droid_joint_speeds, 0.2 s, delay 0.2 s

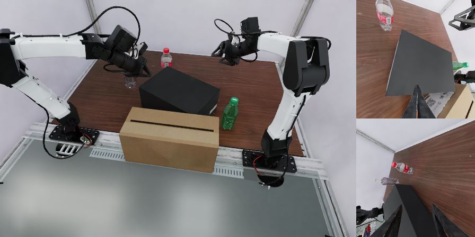R joints 20 96 77 -26 -31 29, 397 -166 200, 40 69 -61, 24 -72 -65, 56. L joints -53 72 58 -31 -2 -41, 218 113 199, 45 -56 -70, -33 -83 45, 0. Camera -463 -105 705, 67 9 -74, 15 -99 1

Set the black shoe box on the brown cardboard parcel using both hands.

[0.02, 0.46, 0.25, -0.17, -0.63, 0.37, 0.42, -0.33, 0.17, 0.04, -0.09, 0.01, -0.40, 1.00]
